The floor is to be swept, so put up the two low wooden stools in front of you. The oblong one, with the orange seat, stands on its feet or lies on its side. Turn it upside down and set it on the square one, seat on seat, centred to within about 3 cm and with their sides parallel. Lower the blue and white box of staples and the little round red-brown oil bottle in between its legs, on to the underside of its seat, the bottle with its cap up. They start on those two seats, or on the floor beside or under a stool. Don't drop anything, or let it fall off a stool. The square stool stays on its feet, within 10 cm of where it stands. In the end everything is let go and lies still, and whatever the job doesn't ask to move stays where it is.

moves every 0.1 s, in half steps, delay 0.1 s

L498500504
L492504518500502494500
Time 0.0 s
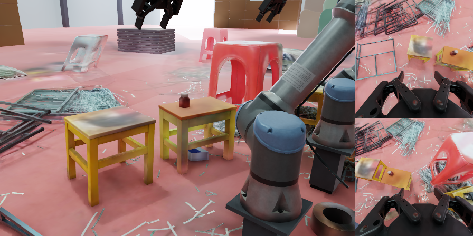C519 R591507585462586534569503572087 L480509463463587532567501574088

L481508539501504489500
L471514563498506483500
L468524590497506479500
L468538617494506476500
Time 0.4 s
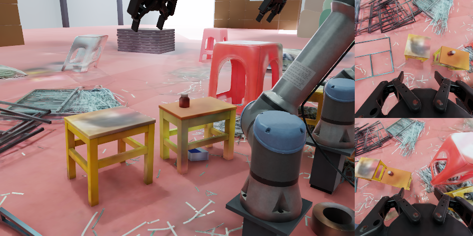C519 R591507585462586534569503572087 L476511471471590532569497572088

L473552644490508474500
L483570670486508475500
L501588694483510475500
L524606711481508479500
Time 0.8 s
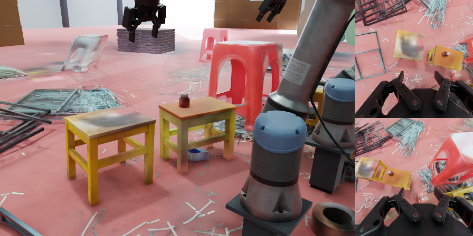C519 R591507585462586534569503572087 L472524502489596526571489569088

L551620720478510482500
L578632720477510489500
L600638706476510492500
L617638685478508496500
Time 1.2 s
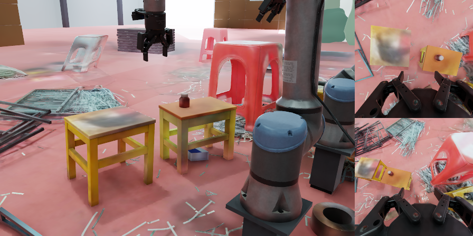C519 R591507585462586534569503572087 L482543536499599514574491566088

L620630656479506497500
L612612626484506501500
L592588592487506501500
L560554556493504501500
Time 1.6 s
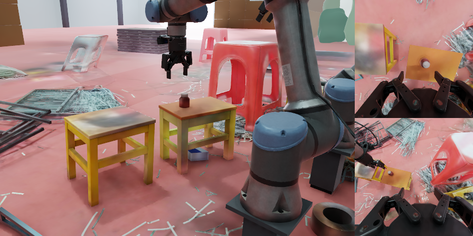C519 R591507585462586534569503572087 L503566563501600502577498564088

L527526524
L505508506
hold
hold
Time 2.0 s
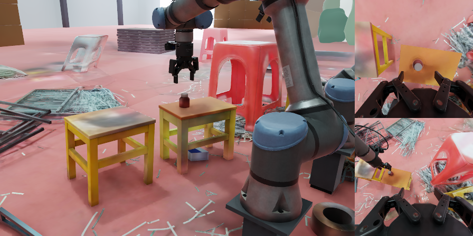C519 R591507585462586534569503572087 L508571568500600500578500563088

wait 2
L501512501
L501524501
L503534497
L503536497
L503534497
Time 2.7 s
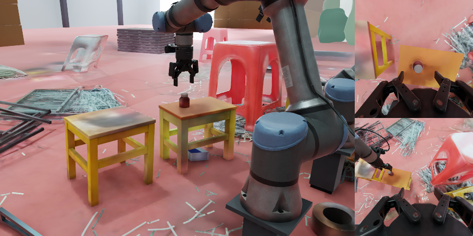C519 R591507585462586534569503572087 L508575568500600500578500563088

L504532499
L504530499
L504528499
L503526497
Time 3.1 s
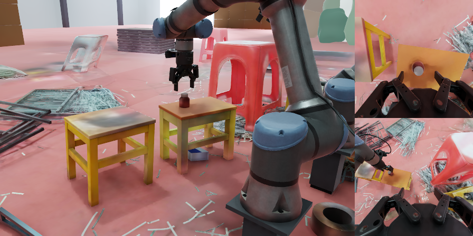C519 R591507585462586534569503572087 L508580568500600500578500563088

L503520497
L503516497
L503516500
L503512500
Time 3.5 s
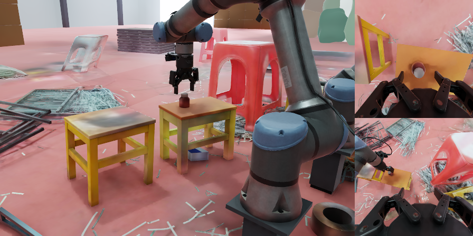C519 R591507585462586534569503572087 L509583568500600500578500563088

L503508500500498500460
L503504497500498500460
L503502497500500500460
L501500499500500500460
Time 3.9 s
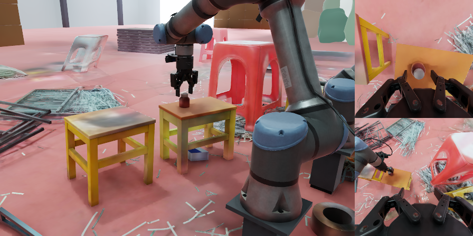C519 R591507585462586534569503572087 L509584568500600500577500564055

L501500499500500500460
L501500499500500500460
L501500499500500500469
L500500500500500500469
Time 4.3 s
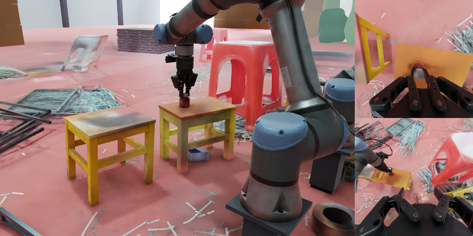C519 R591507585462586534569503572087 L509584568500600500577500563032

L500500500500500500469
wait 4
L500480500
L500460500
L499458501
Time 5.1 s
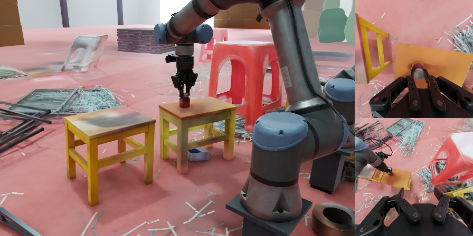C519 R591507585462586534569503572087 L509582568500600500577500563032

L499472501
L499488501
L499492501
hold
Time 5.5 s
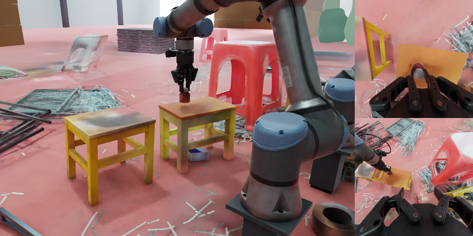C519 R591507585462586534569503572087 L509578568500600500577500563032

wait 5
L485488492500494500490
L439456471500478500490
L379406433500454500490
L327358389500430500490
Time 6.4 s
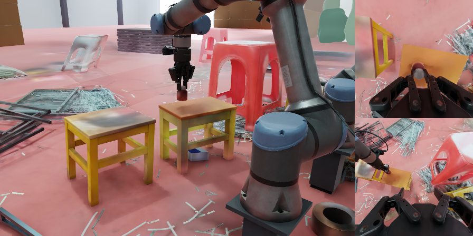C519 R591507585462586534569503572087 L500571563500600500569500572032

L300322341500412500490
L368378385501438501490
L374366355501432501490
L382348316500420500490
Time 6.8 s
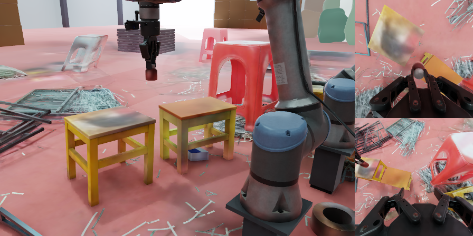C519 R591507585462586534569503572087 L473547541500600500534500594032

L391362332500428500490
L424368327500428500490
L446364310500424500490
L452376329500432500490
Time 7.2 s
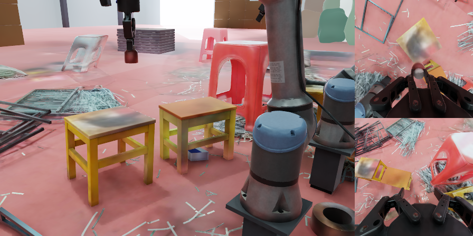C519 R591507585462586534569503572087 L454518505500600500482500598032

L483394349500440500490
L498406360500444500490
L505390335500434500490
L510434400500458500490
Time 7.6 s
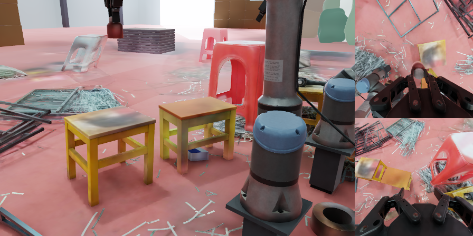C519 R591507585462586534569503572087 L453499477500600500446500584032

L507472456500480500490
L502494490
hold
hold
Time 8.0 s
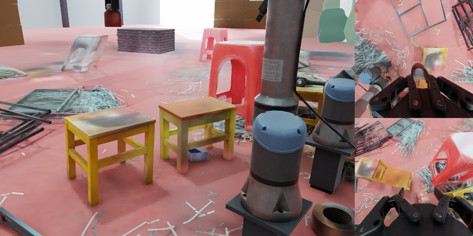C519 R591507585462586534569503572087 L454495472499600500439500579032

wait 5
R497500500
R490502501494504500500
R480506502489510499500
R469510504482516500500
R459514505479522500500
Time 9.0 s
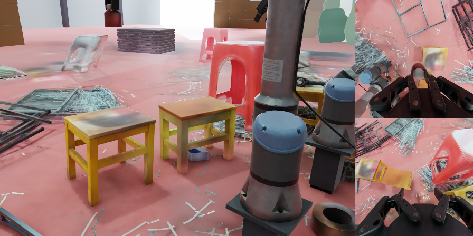C519 R588508586463588530573507568087 L454495472500600500439500579032

R450518507473528500500
R440524508466534498500
R431530510462538496500
R426536513461542495500
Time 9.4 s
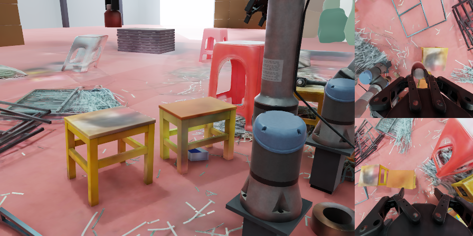C519 R580511587468592521583516553087 L454495472500600500439500579032

R420542515459548493500
R414550518457552490500
R411558520454558487500
R408566523453560486500
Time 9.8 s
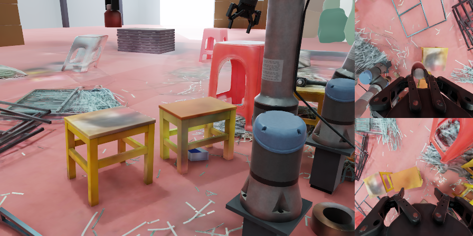C519 R563521590478597502596522516087 L454495472500600500439500579032

R408574526453564483500
R406582527454566479500
R410590529456568475500
R413598529456570472500
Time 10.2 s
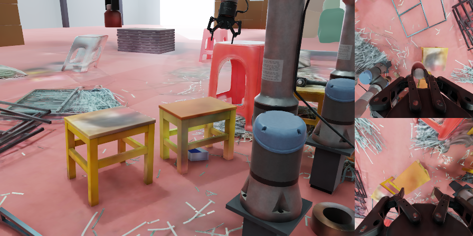C519 R548533594486598484597510476087 L454495472500600500439500579032

R417604531456570469500
R420610531458568468500
R427612530459566466500
R435614529462564464500
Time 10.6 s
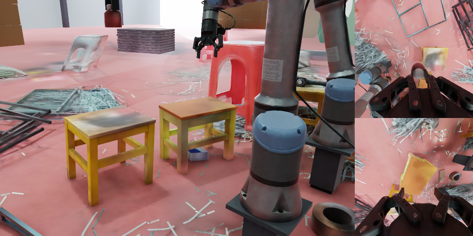C519 R532554600493591460573478435087 L454495472500600500439500579032

R442614528463562461500
R447614528465558461500
R455610524468554464500
R460604522471550464500
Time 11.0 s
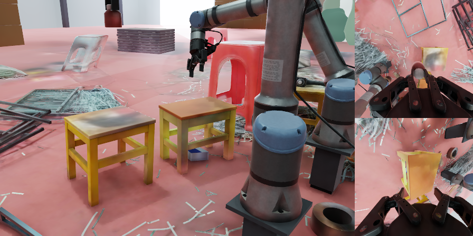C519 R523572604495583445542451423087 L454495472500600500439500579032

R468596518475544466500
R474586515478538469500
R481574512482532473500
R485560510484526479500
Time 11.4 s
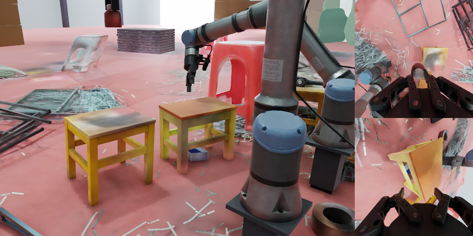C519 R517590607495574433506433426087 L454495472500600500439500579032

R490544509488518484500
R494528505492510491500
R497512503496504496500
R500504500
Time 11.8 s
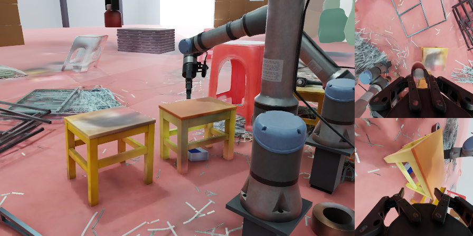C519 R515596608495571429495429429087 L454495472500600500439500579032

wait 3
R501502501
R504502504500502500500
R504502504
R503500503
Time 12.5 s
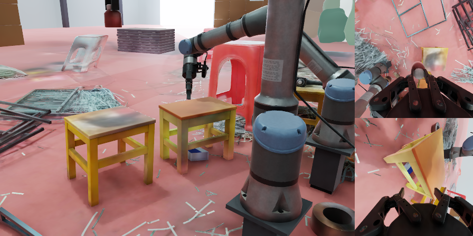C519 R515597609495570429494429430087 L454495472500600500439500579032

hold
hold
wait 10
R499506493484502501500
R498512483467502502500
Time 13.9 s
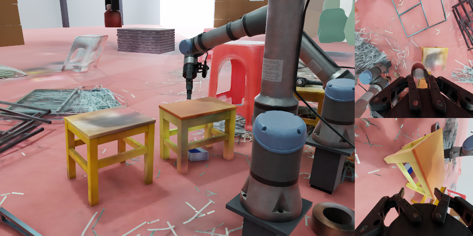C519 R516596608494569428494428431087 L454495472500600500439500579032

R497518479454502503500
R497522476453500504500
R498522477453500504500
R498522477453500504500
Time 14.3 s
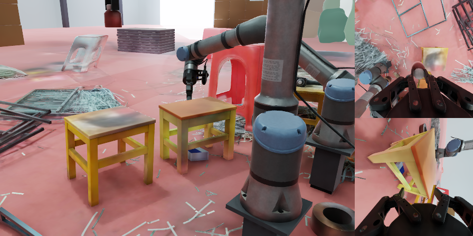C519 R515599604492546411496411455087 L454495472500600500439500579032

R498522477454500503500
R498520477454500503500
R498520477453500504500
R498522477453500504500
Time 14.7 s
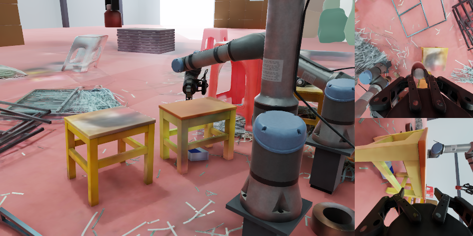C519 R515601601491522403497402478087 L454495472500600500439500579032

R499518474469500504500
R499512469484500501500
R497506463
R495502464496500501500
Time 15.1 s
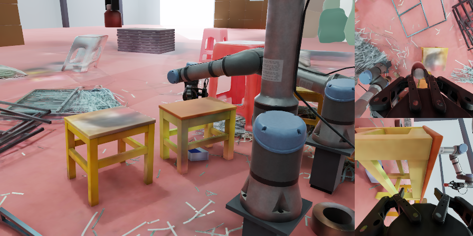C519 R515603596491504401499400497087 L454495472500600500439500579032

R495502464
R496502466494500500500
R496502466494500500500
R497502473
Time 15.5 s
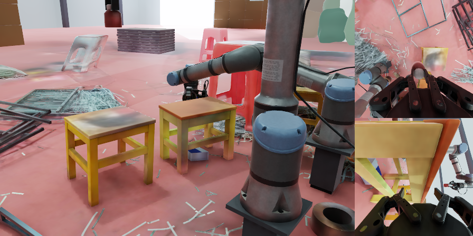C519 R514603590490501400499400499087 L454495472500600500439500579032

R498502477
R497500481
R497500481
R498500489500498500460
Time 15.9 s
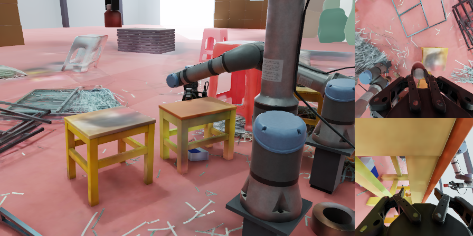C519 R514604586490500400499400500087 L454495472500600500439500579032

R499500493500498500460
R500502497500498500460
R502506496500500500460
R500504497500500500460
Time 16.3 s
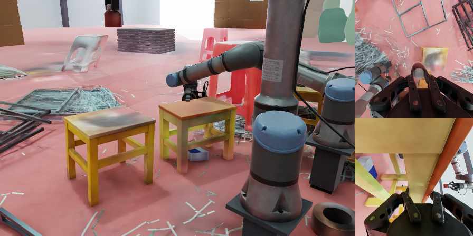C519 R513603586491500400500400500057 L454495472500600500439500579032

R500504497500500500460
R499504499500500500460
R500504497
R500504497
R501504499
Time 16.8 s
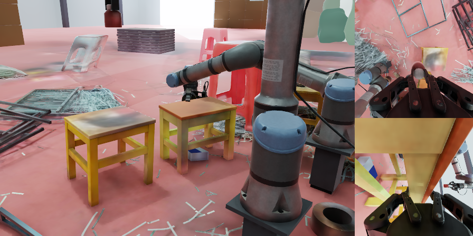C519 R513603586490500400500400500057 L454495472500600500439500579032

R500504500
R503500495503500500490
R506498489504500502490
R511492479508500503490
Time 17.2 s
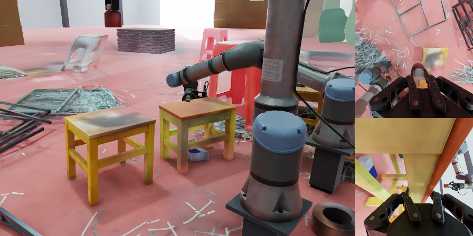C519 R514603585490501400500400499057 L454495472500600500439500579032

R513486475511498506490
R518476466515498508490
R521470460518500511490
R519460464523500514490
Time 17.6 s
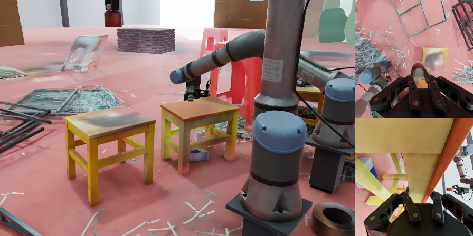C519 R517600580491509401505401490057 L454495472500600500439500579032

R513454475526500514490
R502444493533500519490
R496440504536500519490
R488448516538500522490
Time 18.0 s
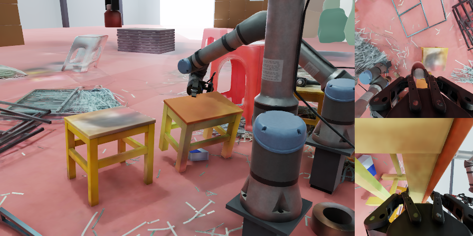C519 R518592577488527404516405472057 L454495472500600500439500579032

R487460522538500522490
R486474523537500521490
R484478525537500521490
R486484518525500516490
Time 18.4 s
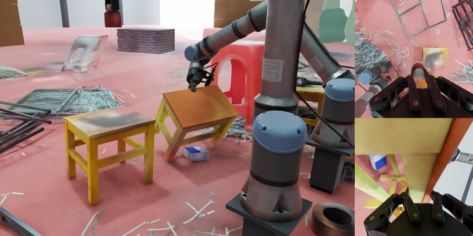C519 R516587581484545412526416453057 L454495472500600500439500579032

R488494519520500514490
R486502520520500514490
R484506527526500514490
R484506525526500514490
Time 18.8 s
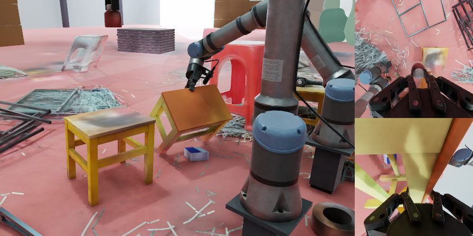C519 R514588586479557421534428439057 L454495472500600500439500579032

R482508524523500514490
R482510524525500516490
R486506518518500511490
R489508515516500509490
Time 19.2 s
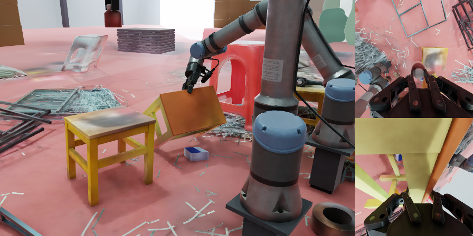C519 R511591590474566430540441430057 L454495472500600500439500579032

R489512515514500509490
R486518520518500511490
R486518520518500511490
R489514515514500509490
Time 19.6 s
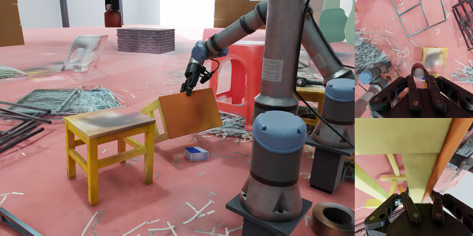C519 R510594593471571435542449425057 L454495472500600500439500579032

R489514512514500509490
R489516512514500509490
R488522516516500509490
R488520516515500511490
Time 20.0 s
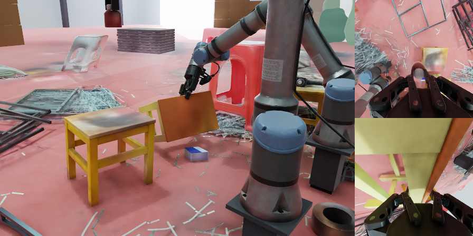C519 R508598596467575442545458421057 L454495472500600500439500579032

R488522513515500511490
R489524512514500509490
R491526511512500508490
R491528511512500508490
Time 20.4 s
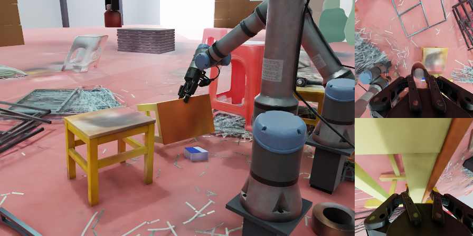C519 R506603599463578450547469417057 L454495472500600500439500579032

R492530509514500509490
R491528508515500508490
R492528509514500506490
R494528502512500508490
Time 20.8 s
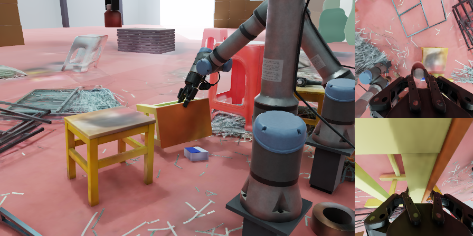C519 R505608600459580456548478415057 L454495472500600500439500579032

R499530496512500508490
R503530489514500509490
R503528489514500509490
R505528490514500509490
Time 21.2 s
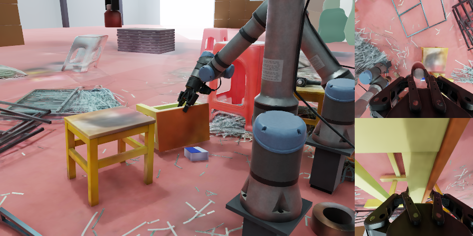C519 R506614600456581462549487414057 L454495472500600500439500579032

R502526490512500508490
R502522490510500505490
R502516490507500505490
R502508493504500502524
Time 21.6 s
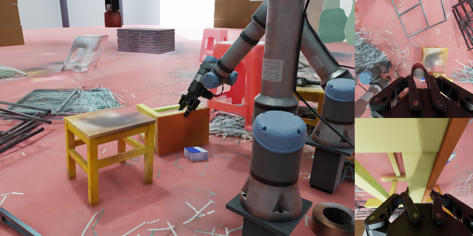C519 R507619598452582469549495413057 L454495472500600500439500579032

R502502496501500501524
R499498499500500500524
R499498499500500500519
R500498500500500500507
